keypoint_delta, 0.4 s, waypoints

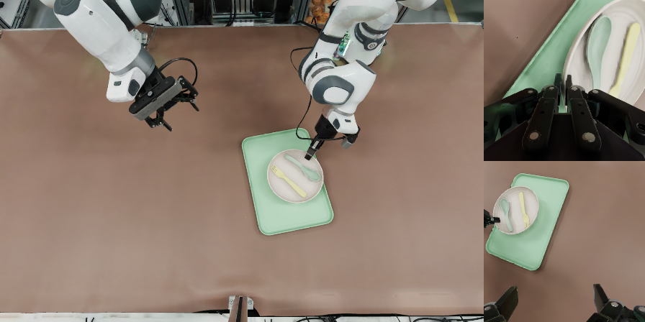R -173 631 349, 37 92 -17, -82 23 -53, 86. L 228 886 335, -29 86 -42, -50 -51 -70, 5. Camera 937, -2 94 34, 100 2 0

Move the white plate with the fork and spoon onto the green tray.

R500500500 L496514499501503505496498497
